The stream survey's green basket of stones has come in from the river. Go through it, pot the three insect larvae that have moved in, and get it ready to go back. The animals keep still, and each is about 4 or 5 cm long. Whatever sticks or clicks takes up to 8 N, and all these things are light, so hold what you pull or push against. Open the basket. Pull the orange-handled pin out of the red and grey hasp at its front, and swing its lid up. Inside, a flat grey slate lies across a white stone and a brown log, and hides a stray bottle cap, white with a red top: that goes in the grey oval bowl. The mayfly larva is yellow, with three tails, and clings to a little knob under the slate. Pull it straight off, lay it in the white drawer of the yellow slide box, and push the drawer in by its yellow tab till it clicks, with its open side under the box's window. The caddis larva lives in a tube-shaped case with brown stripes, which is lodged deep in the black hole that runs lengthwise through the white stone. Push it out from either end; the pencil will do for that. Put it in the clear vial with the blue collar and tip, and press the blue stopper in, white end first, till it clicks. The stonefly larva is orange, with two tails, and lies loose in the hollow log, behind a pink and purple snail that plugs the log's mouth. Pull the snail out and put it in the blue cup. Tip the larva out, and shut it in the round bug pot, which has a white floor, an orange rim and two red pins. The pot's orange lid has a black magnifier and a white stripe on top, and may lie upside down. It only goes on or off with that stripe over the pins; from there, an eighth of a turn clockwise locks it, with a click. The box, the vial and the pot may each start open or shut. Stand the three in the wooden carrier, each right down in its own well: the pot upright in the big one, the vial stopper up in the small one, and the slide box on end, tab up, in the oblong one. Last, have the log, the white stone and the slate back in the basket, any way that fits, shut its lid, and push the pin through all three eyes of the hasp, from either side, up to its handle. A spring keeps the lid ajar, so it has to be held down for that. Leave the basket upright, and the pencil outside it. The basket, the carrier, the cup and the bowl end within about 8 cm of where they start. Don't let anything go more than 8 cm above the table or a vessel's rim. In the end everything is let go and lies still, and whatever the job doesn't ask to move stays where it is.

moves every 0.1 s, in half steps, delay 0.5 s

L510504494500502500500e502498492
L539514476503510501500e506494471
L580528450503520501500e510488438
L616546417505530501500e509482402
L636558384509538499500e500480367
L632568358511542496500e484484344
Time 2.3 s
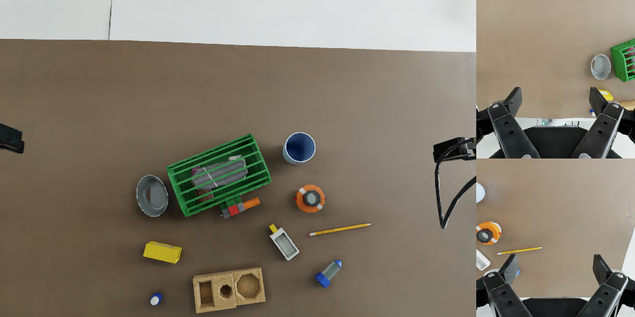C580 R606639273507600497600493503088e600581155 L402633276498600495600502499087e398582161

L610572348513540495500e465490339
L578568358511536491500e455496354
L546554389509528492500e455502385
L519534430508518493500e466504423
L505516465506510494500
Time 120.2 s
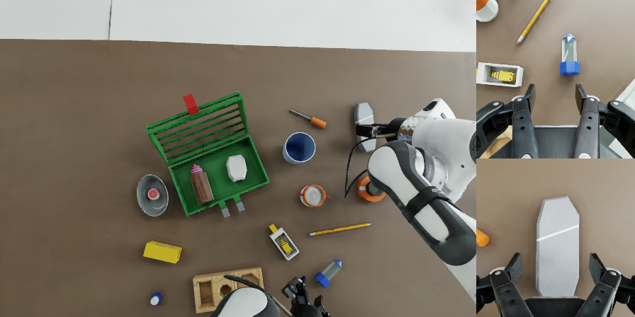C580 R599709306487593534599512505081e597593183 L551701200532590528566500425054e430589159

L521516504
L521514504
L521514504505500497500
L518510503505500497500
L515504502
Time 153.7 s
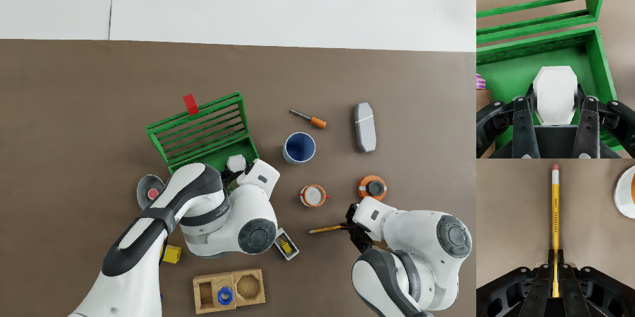C580 R580718237483599499485499599006e600579147 L505714279492588546598500518053e434600180

R501504490
R501504490
R501504490
R501504490
R501504490
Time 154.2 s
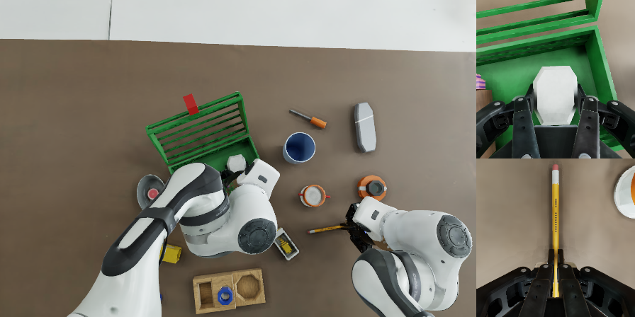C580 R580718237483599499485499599006e600579147 L505714279492588546598500517053e434600180

R501504490
R501504490 L499470498
R501504490 L499440498
R501504490 L499438498
R501504490 L497422490500504507490
R501504490 L498418480499510514490
R501504490 L497430464498520524490
R501504490 L498442454497528530490
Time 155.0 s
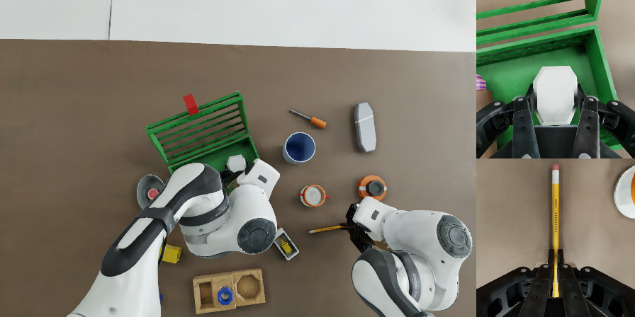C580 R580718237483599499485499599006e600579147 L505714279492588546599500516053e433599180

R501504490 L498456450495532535490
R501504490 L496464446495534538490
R501504490 L496468446496536540490
R501504490 L497466448497536541490
R501504490 L496466451497536541490
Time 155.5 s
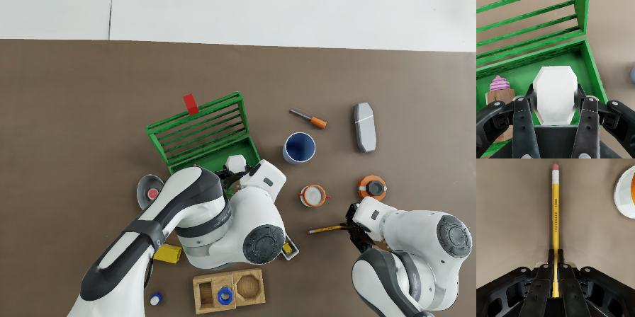C580 R580718237483599499485499599006e600579147 L504701276488588546599508509053e430595175

R501504490 L495464452497536541490
R501504490 L494464455497538541490
R501504490 L494466455495538543490
R501504490 L494468455494536541490
R501504490 L494470455494536541490
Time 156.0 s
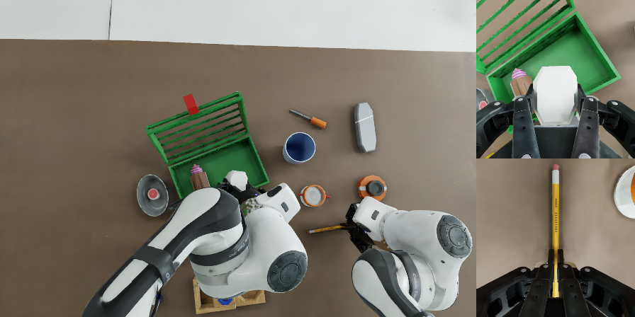C580 R580718237483599499485499599006e600579147 L504695264478587544594531486053e429592170

R501504490 L497470455494536541490
R501504490 L497470455492536542490
R501504490 L497470455491534540490
R501504490 L498470457490534541490
R501504490 L500470458490534541490
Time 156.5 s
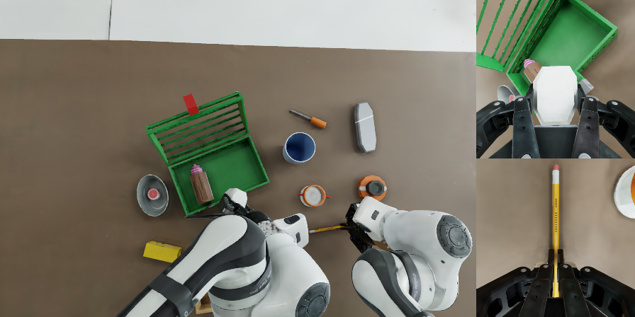C580 R580718237483599499485499599006e600579147 L502691253467584544577551462053e429590166

R501504490 L501468460489532539490
R501504490 L504468460489532539490
R501504490 L507468461486532539490
R501504490 L510468462484532540490
R501504490 L511470461484530540490
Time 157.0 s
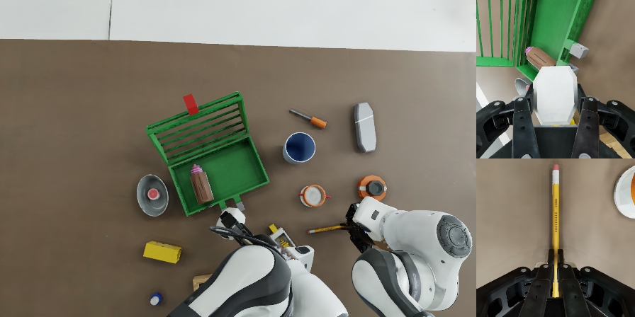C580 R580718237483599499485499599006e600579147 L500689241456579543551562440053e430590163

R501504490 L511472461483528538490
R501504490 L516476460481528539490
R497474488496502500495 L517482462479526538490
R495444487493504500495 L519486461478524537490
R493442488493504500495 L522494475486516527490
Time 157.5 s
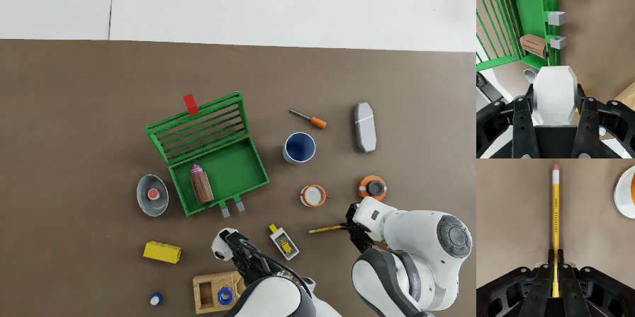C580 R580718237483599499485499599006e600579147 L497685230445572543521561424053e432590161

R478424490486518499495 L523496472483516526490
R464414491478530499495 L520498467481516530490
R454408490473538498495 L518498456474518534490
R450408490470540497495 L519500449472518535490
R448412491467542496495 L520504448471518534490
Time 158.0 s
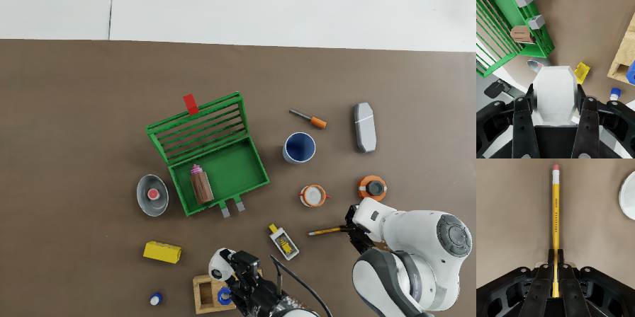C580 R579718235482598496485502599006e600579146 L495681219437565543492550413053e434590159

R445416491466544494495 L521506450473516533490
R444416492465544493495 L520508455475512529490
R439418492465544493495 L519508458477510528490
R436422494463542492495 L520510460476508526490
R434424495463542492495 L520510460476508526490
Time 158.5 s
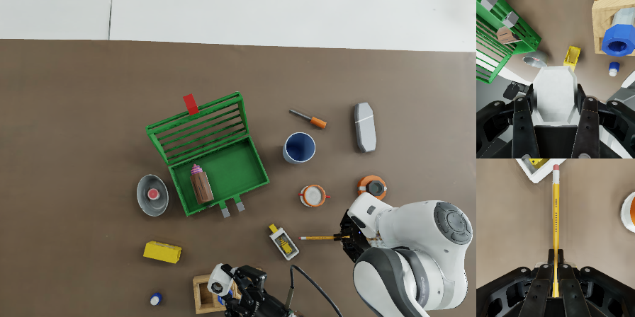C580 R571708230479596482502519598006e600579142 L494680211430558542472531409053e437592158

R435428497461542489495 L521530464480506521490
R435430497460542487495 L521550469485506518490
R435430497460540484495 L521546480491502512490
R435428497459538482495 L520534490497498507490
R435426497459536482495 L520518498
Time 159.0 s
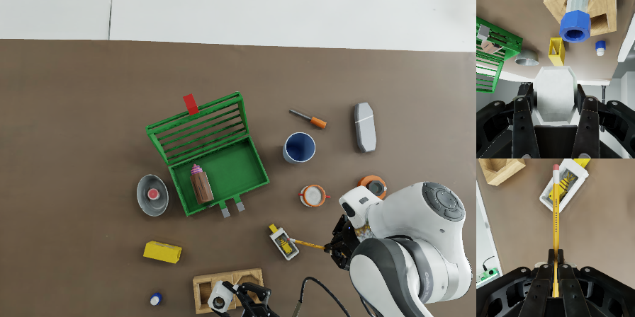C580 R560697224476591465526540588006e599579143 L494681202424551540458508410053e442595158

R435426497458536481495 L519504500
R437426496459536478495 L520500502
R437426496458534476495 L519498500
R439426495459532473495 L519500500
R439426495459530473495 L516500500
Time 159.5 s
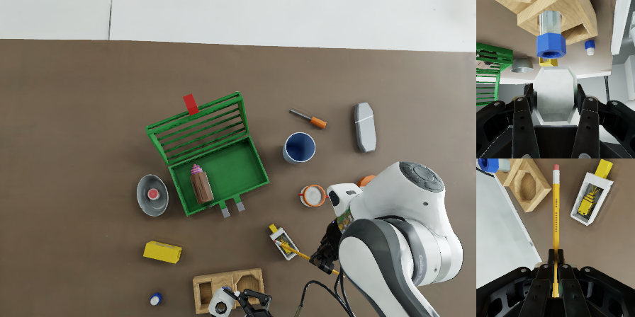C580 R549687218473582449549557566006e596579149 L494687197421547539453495412053e446598159

R439426495458528472495 L516502500
R439428495459528471495 L516502500
R439428495458526469495 L516502500
R439428495458524469495 L516502500
R440426494457522467495 L516502500
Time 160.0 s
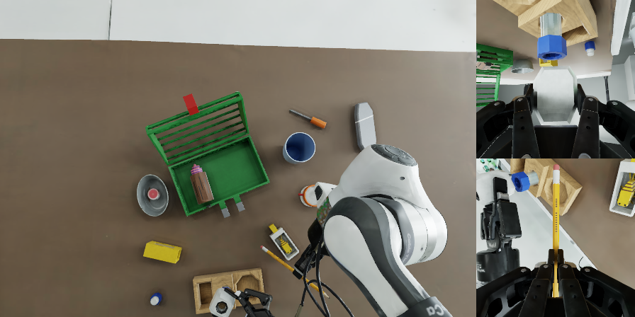C580 R537677213471569434567564537006e594581156 L494687197421547539453495412053e446599159

R440428494459520466495 L516502500
R440428494458518465495 L514504501
R440428494458516465495 L509504499
R442428493459514462495 L504504500
R445430493460512464495
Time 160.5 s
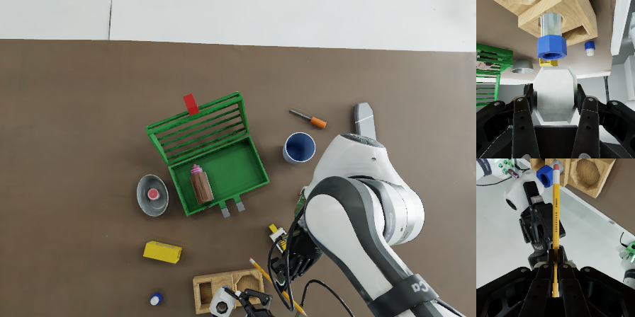C580 R525667208469554422581558508006e591583162 L494687197421547539454495411053e446599159

R449434496463510466495
R454440497466508467495
R460442499469506467495
R461442498470504469495
R461444498471504471495
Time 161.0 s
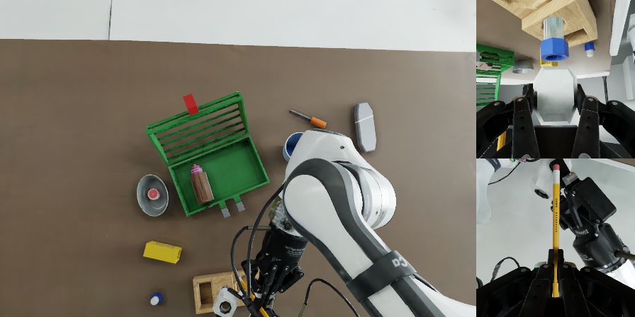C580 R513656203469537412591539485006e587586169 L496687197421547538455495411053e448600160

R462450499474502471495
R473458502479502477495
R482478506486500485495
R492492510491500489495
R496500509495500491495
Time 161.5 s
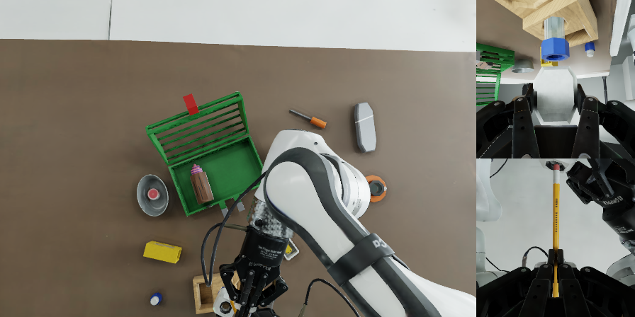C580 R504648199470522407595518473006e584589173 L496687197420547538455496411053e448600159

R496500509495500491495
R496500509498500492495
R495502508498500492495
R495502508498500492495
R495500508499500491495
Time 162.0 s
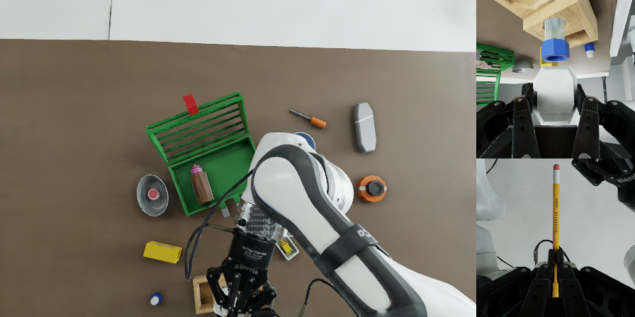C580 R499646198470515406596506471006e582591176 L496687197420547538455496411053e448600159

R496496509500500493495
R496492509501500495495
R497488511503502493495
R499488510503502493495
R499488510503502493495
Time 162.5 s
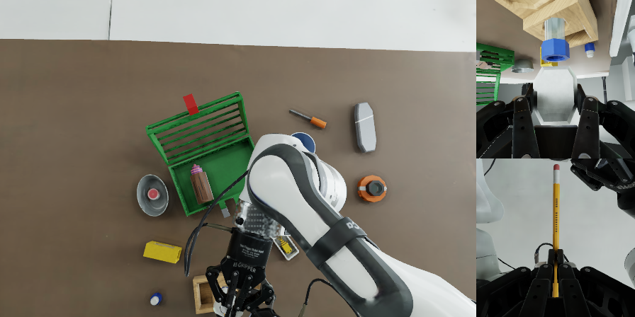C580 R499649197471512405596504471006e581592178 L496687197420547538455496411053e448600159

R499488510503502493495
R499488510503502493495
R499488510503502493495
R499488510
R499488510
R501492506
R502496503
hold
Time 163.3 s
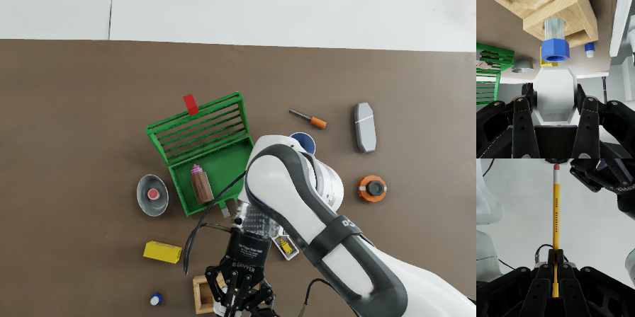C580 R499650197471512405596502471006e580593179 L496687197420547538455496411053e448600159

R504500500
R504500500
R504500500
R504500500
R504500500
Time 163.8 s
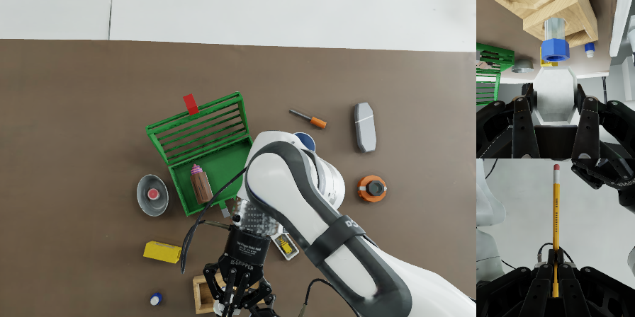C580 R498648199471514405596501471006e580593178 L496687197420547538455496411053e448600159

R504500500
R503500498
R503500498
R502500496
R502500496
R502500496
R500512496 L498506501499500498490
R497522495499498498495 L497512502498500497490
R496530493 L494518501
R496528493 L495516503
R497530495 L496516505
R498532497 L496516505
R499534498 L498516504
R499536498 L498514504499502494490
R500538500 L499514505499502494490
R500534500 L499514505
R500528500 L496512505
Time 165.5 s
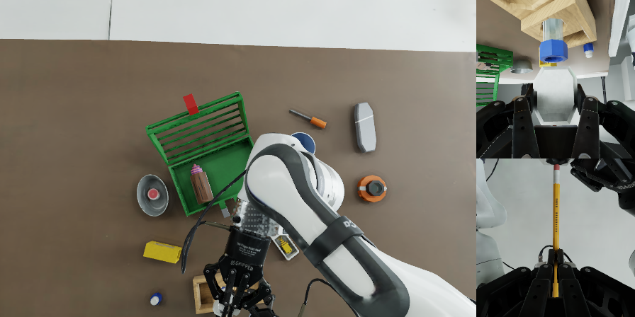C580 R498650198470513405595499470006e581593178 L496687197420547537456496410053e448600159

R499522498502496503495 L496512505
R499520498502496503495 L496512505
R499516498 L496512505
R499514498 L496512505
R500512500 L495508503
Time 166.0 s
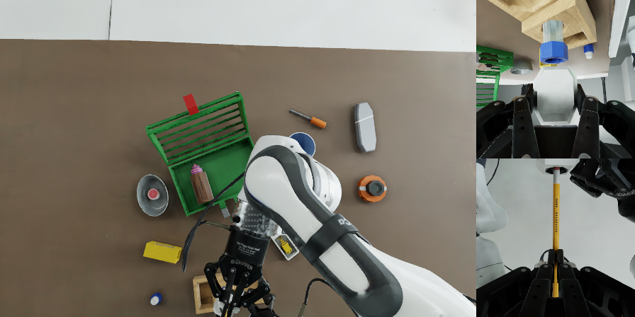C580 R498653198470513406595497469006e580593179 L496688197420548537455496411053e448600159

R500512500 L494502501
R500510500 L496496500
R497510499 L497494499
R497508499 L499494498
R497506499 L499494498
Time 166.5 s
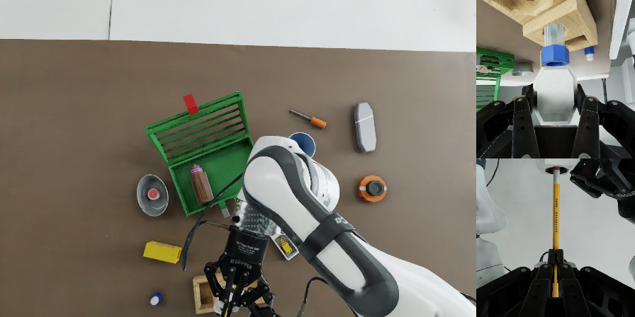C580 R498654198470513405595498470006e580594180 L496689197421549537455496411053e448600160

R498506501 L499496498
R498504501 L501496497
R498504501 L501496497
L501496497
L501496497
